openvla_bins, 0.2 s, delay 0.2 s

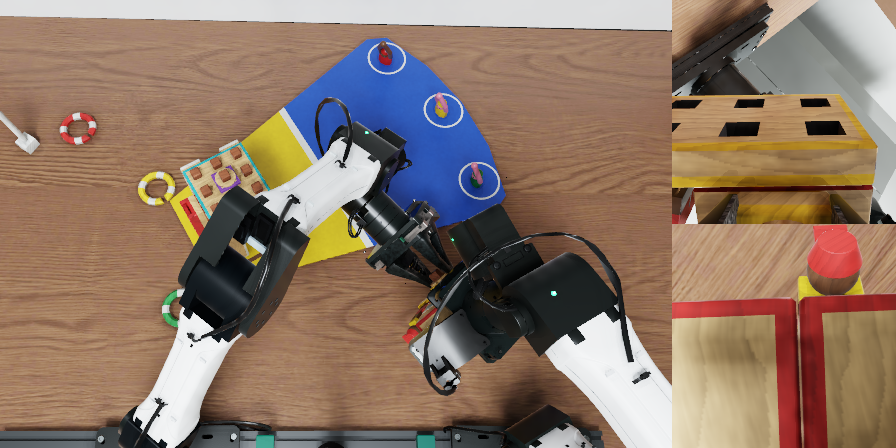R 159 119 747, -17 23 96, -67 -74 6, 63. L 143 71 789, 72 70 2, 61 -62 -49, 30. Camera 893, 3 -36 -93

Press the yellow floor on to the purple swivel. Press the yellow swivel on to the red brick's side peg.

129 127 128 130 129 128 133 128 127 129 129 129 126 115
